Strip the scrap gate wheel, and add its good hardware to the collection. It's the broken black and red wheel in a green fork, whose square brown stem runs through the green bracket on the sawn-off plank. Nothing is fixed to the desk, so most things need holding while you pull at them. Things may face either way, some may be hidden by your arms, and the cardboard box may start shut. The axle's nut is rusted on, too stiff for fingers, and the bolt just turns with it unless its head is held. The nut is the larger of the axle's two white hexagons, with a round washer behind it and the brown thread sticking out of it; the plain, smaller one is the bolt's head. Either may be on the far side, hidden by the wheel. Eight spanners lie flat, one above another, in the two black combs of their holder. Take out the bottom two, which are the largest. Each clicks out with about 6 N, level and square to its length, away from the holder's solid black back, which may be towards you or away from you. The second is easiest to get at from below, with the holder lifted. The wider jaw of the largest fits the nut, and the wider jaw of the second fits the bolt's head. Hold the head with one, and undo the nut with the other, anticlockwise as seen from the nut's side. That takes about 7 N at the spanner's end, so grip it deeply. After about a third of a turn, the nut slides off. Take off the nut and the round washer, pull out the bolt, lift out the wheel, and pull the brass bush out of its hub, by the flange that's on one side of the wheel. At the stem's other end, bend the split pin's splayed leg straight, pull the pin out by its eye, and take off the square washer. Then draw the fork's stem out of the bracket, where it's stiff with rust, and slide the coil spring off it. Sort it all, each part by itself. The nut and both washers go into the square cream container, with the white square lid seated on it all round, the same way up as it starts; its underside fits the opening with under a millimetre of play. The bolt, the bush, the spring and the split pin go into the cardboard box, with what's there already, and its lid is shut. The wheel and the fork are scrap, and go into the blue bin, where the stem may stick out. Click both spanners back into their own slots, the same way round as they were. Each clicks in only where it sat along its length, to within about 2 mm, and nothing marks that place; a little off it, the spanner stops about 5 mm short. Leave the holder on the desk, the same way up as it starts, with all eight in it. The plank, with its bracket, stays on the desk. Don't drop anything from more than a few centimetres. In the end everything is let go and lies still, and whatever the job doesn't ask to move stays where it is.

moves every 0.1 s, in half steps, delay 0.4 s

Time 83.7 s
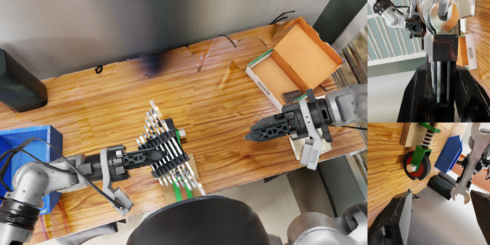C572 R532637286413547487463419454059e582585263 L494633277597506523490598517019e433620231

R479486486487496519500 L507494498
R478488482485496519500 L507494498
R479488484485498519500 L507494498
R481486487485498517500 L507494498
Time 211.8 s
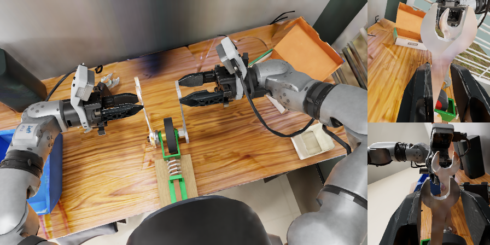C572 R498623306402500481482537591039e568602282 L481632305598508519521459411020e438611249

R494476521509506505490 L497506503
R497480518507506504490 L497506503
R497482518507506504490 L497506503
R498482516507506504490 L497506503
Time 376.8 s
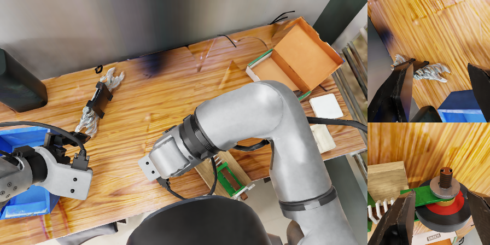C572 R500660289510594532444478580052e524586283 L455639281537584540468552421055e431594216

R495508509
R494508507
R494508509
R494508507
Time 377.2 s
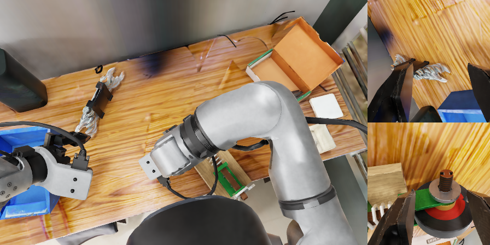C572 R500662290509594533444478580052e524587283 L455639281537584540468552421055e431594216

R496508507
R494508507
R495506505
R495504505
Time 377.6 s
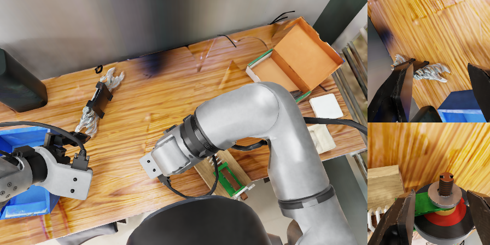C572 R500663291509594533444478580052e524588283 L455639281537584540468552421055e431594216

R495500503
R495498503
R493498502
R493498502
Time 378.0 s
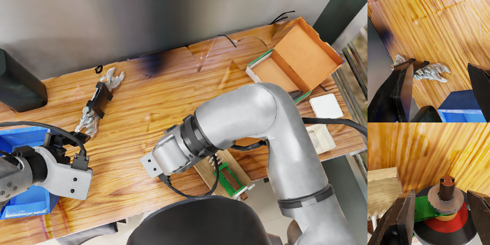C572 R500665291509594533444478580052e524590284 L455639281537584540468552421055e431594216

R495498503
R495498503
R495498503
R495498503
R495498503
R495498503
R495498503
R496498501
R496498501
R496498501
R496498501
R496498501
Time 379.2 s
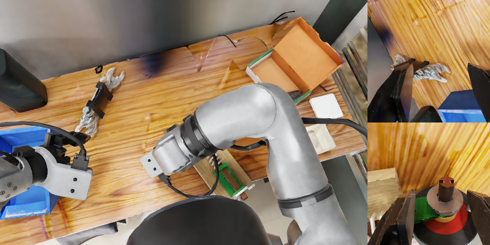C572 R500665292509594533444477580052e524590284 L455639281537584540468552421055e431594216

R496498501
R498498501
R498498501
R498498501
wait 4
R498498501501500502460
R498498501501500502460
R500498500499500502462
R501500496498500499466
R501500496498500499466
R501500498498500499466
R501500496
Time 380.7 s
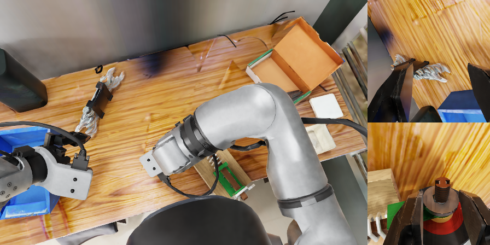C572 R500665292508594535444475579036e524590284 L455639281537584540468552421055e431594216

hold
hold
hold
R492500492
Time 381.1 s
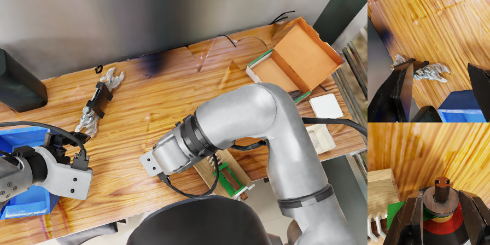C572 R500665292507594534444476579036e524590284 L455639281537584540468552421055e431594216

R483498485
R476498481
R477498479
R476498481
R476498481
R483488485
